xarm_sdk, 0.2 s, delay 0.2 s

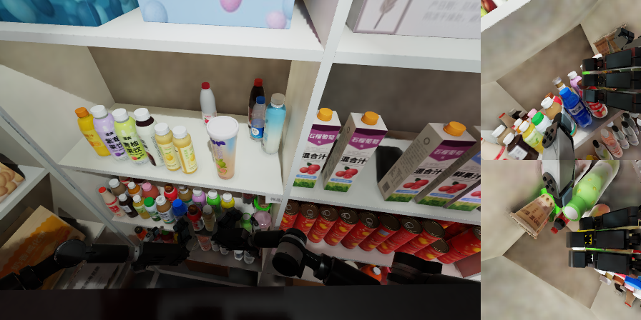R 439 -26 166, 94 -33 -6, -33 -94 4, 17, tips -111 -63 132, -109 -112 131, -62 -99 115, -41 -118 109. L 387 278 187, 97 25 -8, 25 -97 0, 54, tips -110 61 134, -116 122 135, -92 142 135, -67 159 128. Base. Camera 40 0 951, 68 -1 -74, -1 -100 0
right.set_servo_cartesian([439.5, -26.5, 165.8, 150.6, -85.9, 10.0])
right.set_gripper_position(125)
right.move_thumb(-111.5, -63.3, 132.3)
right.move_index(-109.1, -111.7, 131.2)
right.move_middle(-61.7, -98.5, 114.8)
right.move_ring(-40.9, -118.3, 108.8)
left.set_servo_cartesian([387.4, 278.2, 187.0, 179.6, -85.3, 14.6])
left.set_gripper_position(401)
left.move_thumb(-110.3, 61.0, 134.3)
left.move_index(-116.4, 122.5, 135.4)
left.move_middle(-92.0, 141.9, 135.3)
left.move_ring(-67.4, 159.5, 128.0)
base.move(0.0, 0.0, 0.0)

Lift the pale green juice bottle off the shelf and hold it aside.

right.set_servo_cartesian([440.1, -24.6, 167.2, 155.1, -86.0, 5.4])
right.set_gripper_position(0)
right.move_thumb(-112.1, -65.3, 130.7)
right.move_index(-111.2, -112.7, 122.1)
right.move_middle(-51.9, -82.1, 92.4)
right.move_ring(-31.1, -100.9, 87.2)
left.set_servo_cartesian([387.5, 278.3, 187.1, 179.6, -85.3, 14.6])
left.set_gripper_position(392)
left.move_index(-116.1, 122.1, 135.4)
left.move_middle(-91.6, 141.4, 135.2)
left.move_ring(-67.0, 159.0, 128.0)
base.move(-0.1, 0.0, 0.0)
